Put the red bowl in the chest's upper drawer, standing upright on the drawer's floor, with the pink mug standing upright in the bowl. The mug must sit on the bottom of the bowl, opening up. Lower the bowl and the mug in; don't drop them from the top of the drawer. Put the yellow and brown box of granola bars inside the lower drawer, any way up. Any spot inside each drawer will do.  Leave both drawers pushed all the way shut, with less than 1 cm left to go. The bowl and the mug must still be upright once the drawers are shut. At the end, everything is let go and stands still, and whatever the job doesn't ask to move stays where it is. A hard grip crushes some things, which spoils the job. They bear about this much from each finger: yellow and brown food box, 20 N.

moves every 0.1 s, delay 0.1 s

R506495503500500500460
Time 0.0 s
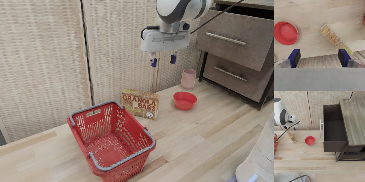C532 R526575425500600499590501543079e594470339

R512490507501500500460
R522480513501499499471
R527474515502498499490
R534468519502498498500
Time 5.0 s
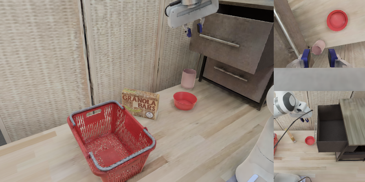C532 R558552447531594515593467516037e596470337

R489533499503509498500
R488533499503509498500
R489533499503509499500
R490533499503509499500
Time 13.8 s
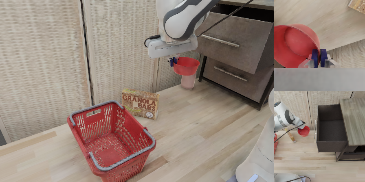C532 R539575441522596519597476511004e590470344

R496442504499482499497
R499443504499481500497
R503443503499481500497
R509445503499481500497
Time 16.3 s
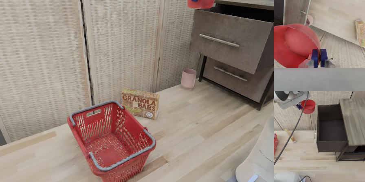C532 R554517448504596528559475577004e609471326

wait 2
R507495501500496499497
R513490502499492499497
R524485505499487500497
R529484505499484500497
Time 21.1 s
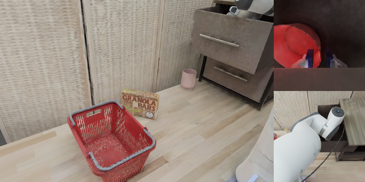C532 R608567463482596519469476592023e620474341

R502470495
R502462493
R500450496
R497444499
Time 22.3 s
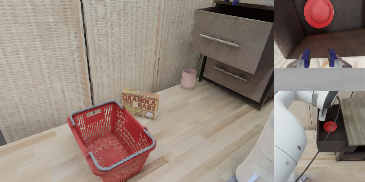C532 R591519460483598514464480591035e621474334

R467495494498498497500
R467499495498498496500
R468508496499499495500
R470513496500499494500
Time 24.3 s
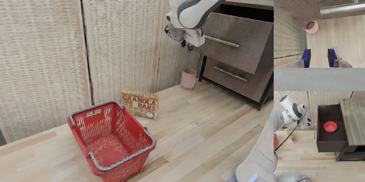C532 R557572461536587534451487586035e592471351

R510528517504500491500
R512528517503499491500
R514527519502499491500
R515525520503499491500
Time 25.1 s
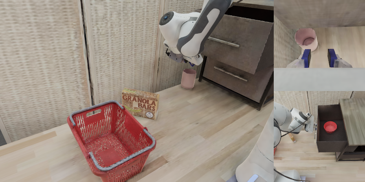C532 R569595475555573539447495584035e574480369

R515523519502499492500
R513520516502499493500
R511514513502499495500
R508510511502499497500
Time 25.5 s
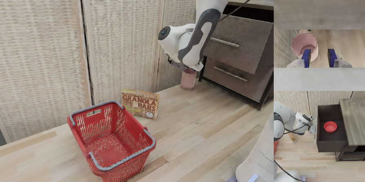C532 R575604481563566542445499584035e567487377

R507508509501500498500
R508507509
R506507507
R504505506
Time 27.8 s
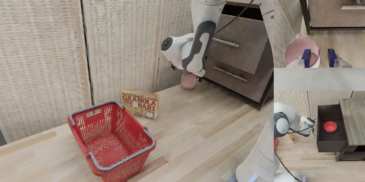C532 R581613487564564542445500584035e563495385

R503506503
R503506504
R503505503
R503505503
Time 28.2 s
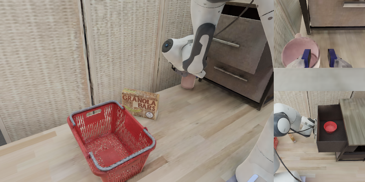C532 R583616488564564542445500584035e562496386

R503506503
R503506504
R503506503
R502505503
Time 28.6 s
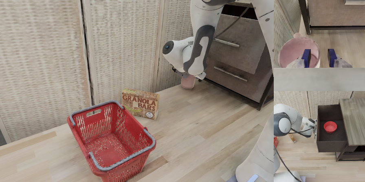C532 R584618488564564542445500584035e562498388

R502504503
R501503503500499500465
R502502502500499500465
R501500501500500500479
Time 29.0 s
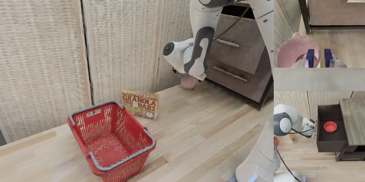C532 R584619489564564542445500583009e562499389

R500500501500500500492
R500500501500500500492
R500500501500500500492
R496493498
R493485496
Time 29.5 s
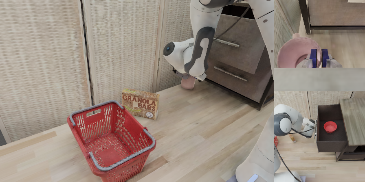C532 R584619489564564543445500583009e562498387

R485478485500503500492
R481477475500506500492
R482490468499506499492
R487501466499505499492
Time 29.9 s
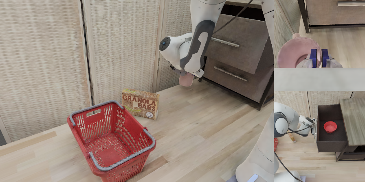C532 R577611481566564539449500586009e563492382

R492506465
R491500465500499500492
R490495465
R491496465501498500492
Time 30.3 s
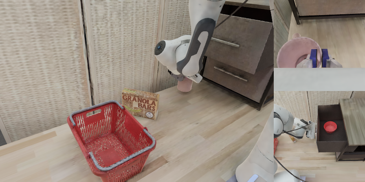C532 R573613467567564539450500586009e563488375

R492498466500498500492
R491498466
R491497465500498500492
R491497466
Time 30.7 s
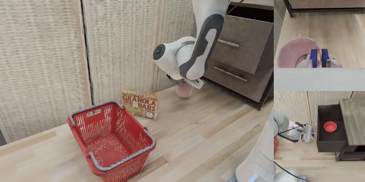C532 R569613453565564540447501585009e566483368

R491497466501498500492
R493497469
R495497479
R499501484
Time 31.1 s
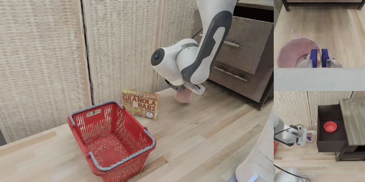C532 R566612440564564542445500584009e568479363

R500505486
R500507485
R500507493
R503507500
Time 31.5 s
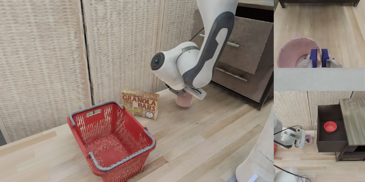C532 R566615435565564542446500584009e568479363

R504508503500499500492
R503507502
R502506502
R503506502
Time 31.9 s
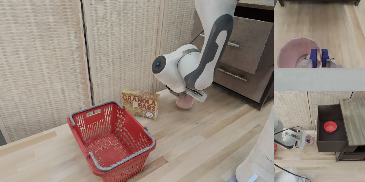C532 R567617436564564542445500584009e566480364

R502505502
R501503502500500500519
R500501501500500500519
R501501501500500500514
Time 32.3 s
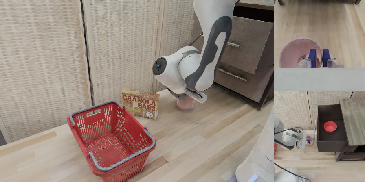C532 R568619436564564542445500584026e565481365

hold
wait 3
R499501500498500504500
R499501500496500507500
R500499499491500513500
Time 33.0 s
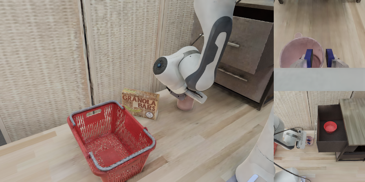C532 R567620437561568541445499583027e568480365

R500498497489500516500
R499499497488500517500
R499501497489500516500
R497501497488500517500
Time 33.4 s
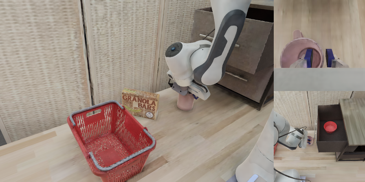C532 R567620436542586529445499584027e576478365

R498499498488500517500
R499499497488500517500
R496500497489500517500
R495501496488500518500
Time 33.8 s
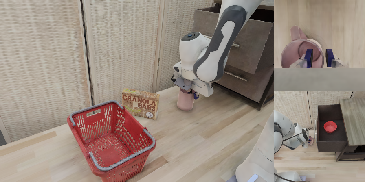C532 R567620436520597514446499584027e582477366

R496499497488500518500
R497499497491499513500
R497499497494499508500
R497499498497500504473
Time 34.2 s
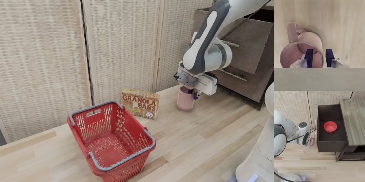C532 R566620435503600502445500584027e584476366

R497499498498500503473
R499499499499500502487
R499499498499500501495
R499499498499499500495
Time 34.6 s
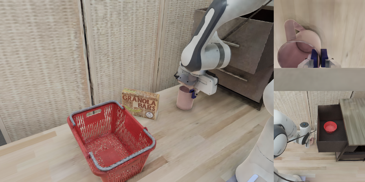C532 R566620435500600501446499584006e585476367

R499499498500499500495
R499499498
hold
hold
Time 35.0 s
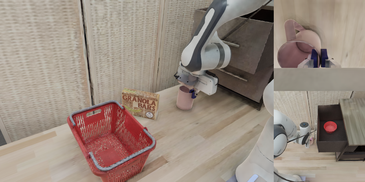C532 R566620435500600501445499584006e585476366

hold
hold
hold
hold
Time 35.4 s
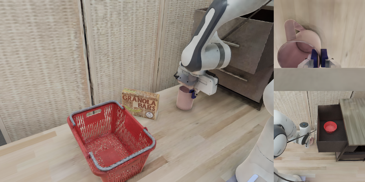C532 R565620435500600501445499584006e585476365

hold
R500492500
R500483500
R499469499499499500495
R499462498499498500495
R496452496500494500495
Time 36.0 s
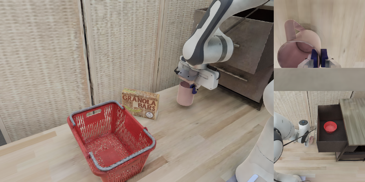C532 R565609435500600501444499583006e589473356

R493446495501491499495
R492442493500489499495
R492443493500489499495
R493444496499490500495
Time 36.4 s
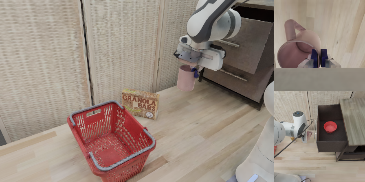C532 R562585432501600502432499573006e597470338

R494444497500490500495
R497442499500491500495
R500442500500492499495
R505443503499493499495
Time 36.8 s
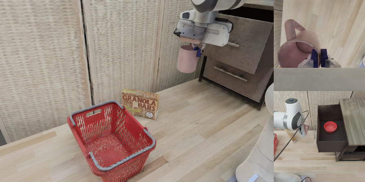C532 R560561431501600503423499564006e604471326

R506444506500494500495
R511444509500496500495
R513444510500497500495
R516446513
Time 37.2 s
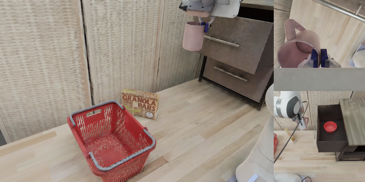C532 R565537434502600504419499559005e606471322

R517447515500499500495
R519449517
R520449518
R521456518499501499495
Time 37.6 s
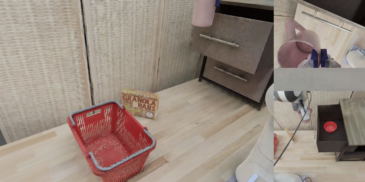C532 R573515440502600505419498559005e606471325

R520462518499503499495
R515474515500503499495
R513481513500503500495
R508491507
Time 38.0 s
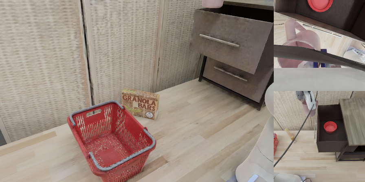C532 R580503446503600505423499563005e604470330

R504496505
R499499503
R499500502
hold
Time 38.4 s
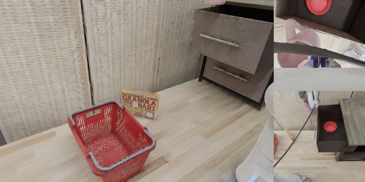C532 R581502447503600505423499564005e604470331

hold
R499500502
R499500502
hold
hold
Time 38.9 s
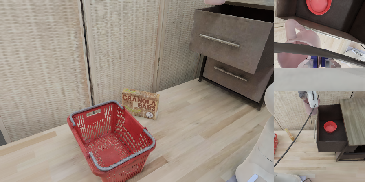C532 R581502447503600505423499564005e604470331

hold
hold
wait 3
R506496504500503500495
R511491508500505500495
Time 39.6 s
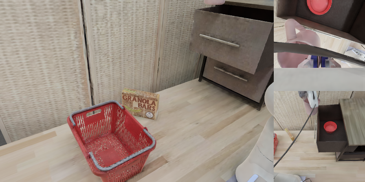C532 R582501448503600505424499565005e603470333

R521489515500509500495
R525491519500512500495
R527503520500514500495
R525512519500514500495
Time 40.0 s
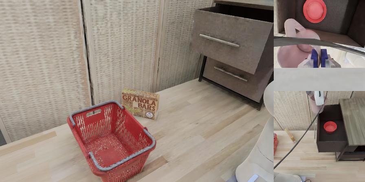C532 R592498455504600504435499576005e602470338

R520522516500511499495
R517526514500508500495
R512531509500504500495
R510533507
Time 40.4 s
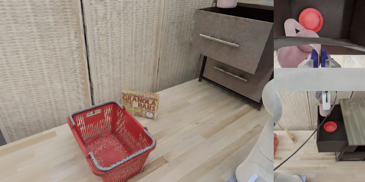C532 R600509460505600503445500584005e601470341

R508534506
R508534506
R508534506
R508534506
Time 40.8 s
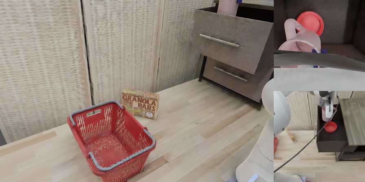C532 R603523463504600503445500584005e601470342

R508534506
R508534506
R507532505
R505530504
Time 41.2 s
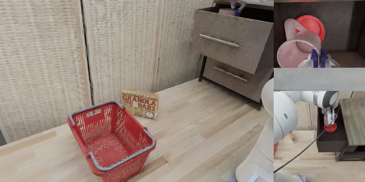C532 R606537465505600503445500584005e601470345

R504528503
R503525502
R502517502
R500513501
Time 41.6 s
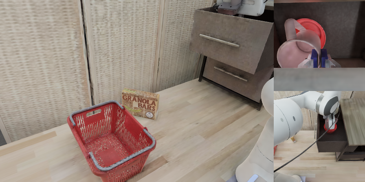C532 R608547466505600503445500584005e601470347

R500512501
R500515501
R500512501
R500508500
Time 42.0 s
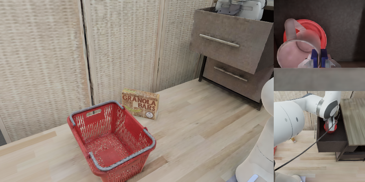C532 R608552466505600503445500584005e600471348

R500507500
R500508500
R500508501
R500506501
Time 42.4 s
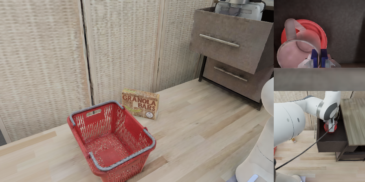C532 R608555466505600503445500584005e600471349

R500504500501500500522
R500502500501500500522
R500501499501500500516
hold
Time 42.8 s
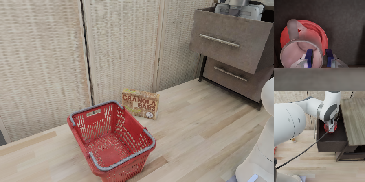C532 R608556466505600503445500584026e600471349

hold
hold
hold
hold
hold
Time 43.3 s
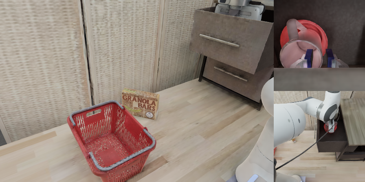C532 R608556466504600504445499584026e600471349

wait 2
R499492500
R499484500
R496470497
R493462495
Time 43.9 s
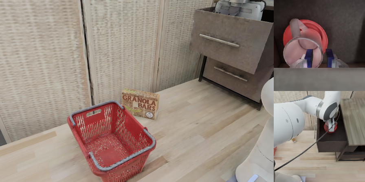C532 R607550466505600505445499584026e601470346

R485454491
R479450488
R473451484502500496500
R470453482504500492500
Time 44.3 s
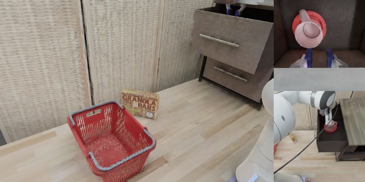C532 R599529462506600506445498584026e602470339

R470468481505499490507
R474480483505500490507
R477496484507500488500
R474503481509500486500
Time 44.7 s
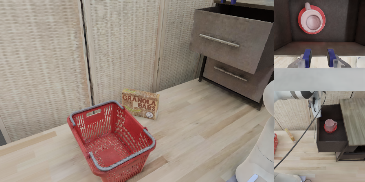C532 R588519455522597515445500583032e603470330

R476515481509500487500
R482524484508501489500
R494530494505501492500
R498530499503501495500
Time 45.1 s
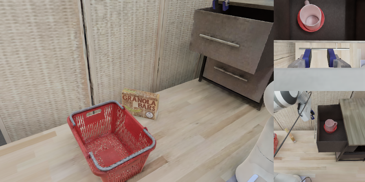C532 R579528448538589525445500583032e603471324

R509520506
R515512511501500499500
R524503517
R528500520
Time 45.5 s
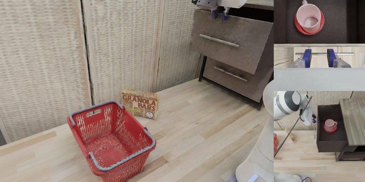C532 R585534451539588527445499584032e603471325

R532498522
R533498523
R532498522
R532498522
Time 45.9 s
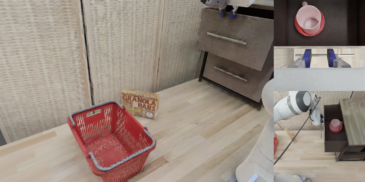C532 R597533459539588526446499584032e603470329

R532498522
R532498522
R520499514
R518499513
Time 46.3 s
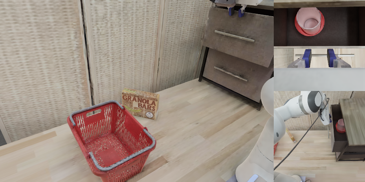C532 R609532466539588526446499584032e602470334

R516499512
R521498515
R514499511
R509499508
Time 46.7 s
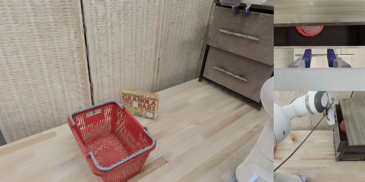C532 R615532470540588526446499584032e602470338

R509499507
R512499509
R511499508
R508499506
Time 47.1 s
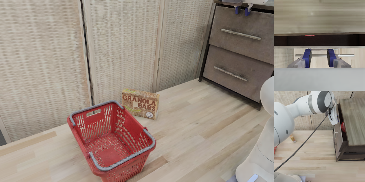C532 R618531472540588526446499584033e602470339

R507500506
R509499507
R509499507
R506500505
